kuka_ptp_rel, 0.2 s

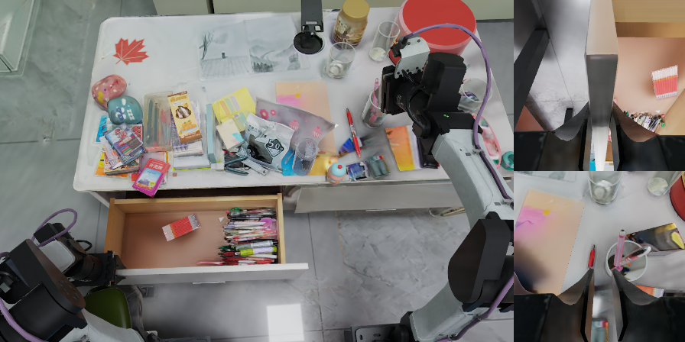R joints -5 106 84 -10 -14 -11, 532 -267 658, 84 18 -51, 22 -97 3, 19. L joints 40 111 43 -21 0 -48, 200 395 395, 1 0 -100, 100 -3 1, 17. Camera 56 51 1362, 39 -2 -92, -6 -100 0

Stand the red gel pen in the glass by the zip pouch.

R: PTP_REL {A1 3.46, A2 4.03, A3 6.97, A4 -9.58, A5 6.71, A6 1.63}
R: GRIP(18.2)
L: GRIP(0.0)
